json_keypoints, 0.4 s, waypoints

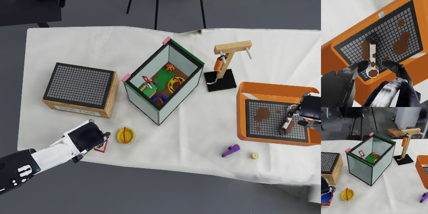R 428 -395 66, 14 13 -98, 45 88 18, 25, tips 20 3 148, 13 50 146, 0 30 93, -13 21 91, -33 33 92. L 296 184 55, 15 -25 -96, 60 -75 29, 49, tips 19 -3 149, 29 69 138, 28 31 78, 40 30 74, 52 31 72. Camera 143 -19 770, 37 5 -93, 12 -99 0
{"right": {"points": [411.0, -410.1, 183.5, 418.1, -414.3, 61.7, 438.0, -375.2, 69.7], "thumb": [20.1, 2.6, 147.8], "index": [12.6, 50.0, 145.9], "middle": [-0.2, 29.8, 92.7], "ring": [-13.2, 20.6, 91.1], "little": [-33.4, 32.7, 92.3]}, "left": {"points": [277.9, 214.4, 170.2, 317.0, 158.3, 65.6, 275.7, 210.2, 45.3], "thumb": [18.9, -3.0, 149.3], "index": [29.1, 69.1, 138.0], "middle": [28.1, 31.4, 78.4], "ring": [39.8, 30.2, 74.4], "little": [51.6, 31.5, 72.3]}}

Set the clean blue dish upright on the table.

{"right": {"points": [410.9, -410.0, 183.4, 416.9, -416.7, 61.2, 439.2, -372.8, 70.1], "thumb": [20.2, 3.1, 147.7], "index": [12.6, 49.7, 145.8]}, "left": {"points": [269.1, 180.9, 171.8, 277.2, 99.5, 78.7, 233.9, 140.1, 60.2], "thumb": [18.9, -3.3, 149.3]}}
